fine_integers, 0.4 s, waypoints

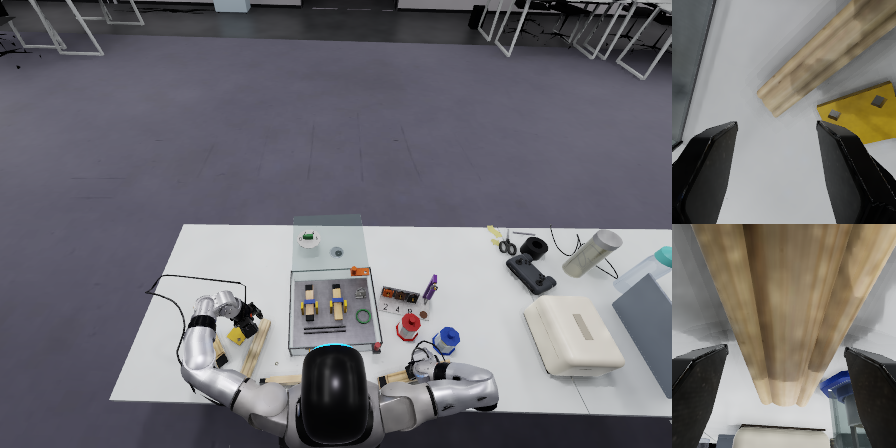R 144 -323 16, 8 -44 -90, 98 20 -1, 60. L 274 240 106, 10 -25 -96, -49 83 -26, 42. Camera -108 13 1027, 65 -3 -76, -3 -100 2
14386,-32273,1593,17487,21359,-4180,5963,27389,23975,10630,-8051,29733,-4132,4183

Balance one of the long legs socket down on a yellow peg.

14347,-32253,1544,17539,21333,-4115,0,27379,23979,10646,-8058,29720,-4130,4208
